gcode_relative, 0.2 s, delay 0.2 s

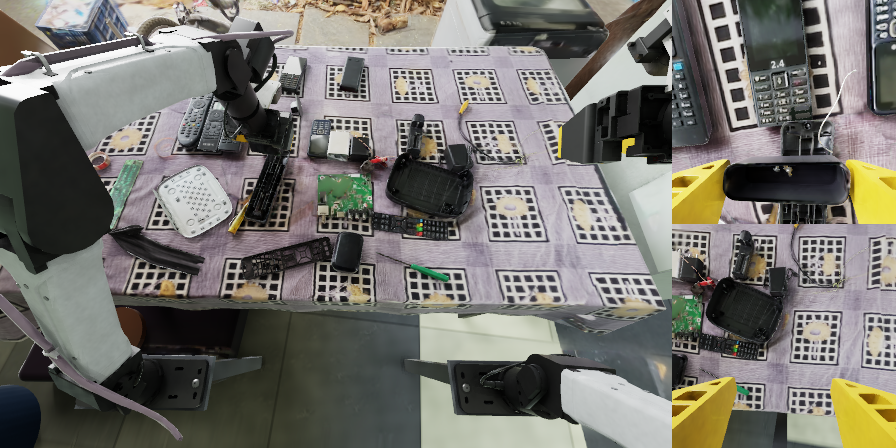R 284 -318 284, 48 3 -88, 4 -100 -1, 63. L 466 154 76, 29 -2 -96, -18 -98 -3, 74. Camera 54 -5 542, 42 0 -91, 2 -100 0

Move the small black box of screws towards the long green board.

T1 G91 G1 X2.6 Y23.3 Z-16.2 A-0.2 B-0.3 C0.1 S63.2
T2 G91 G1 X2.8 Y28.5 Z0.3 A0.3 B0.1 C1.2 S32.5
